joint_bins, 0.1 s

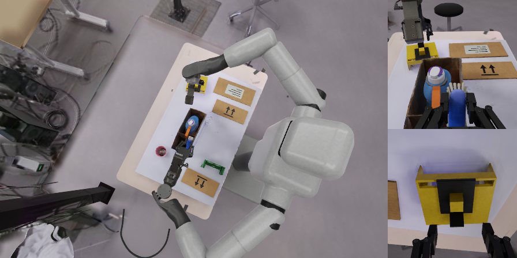R joints 105 24 -135 -73 25 27 62, 503 -254 123, 6 -25 -97, 97 24 0, 55. L joints -81 63 108 -93 -72 -19 -54, 385 84 244, 0 -97 -24, -100 0 -1, 22. Camera 313 192 1240, 8 -17 -98, -91 -42 0

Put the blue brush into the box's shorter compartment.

128 128 128 128 128 128 128 194 131 127 128 130 129 126 128 0
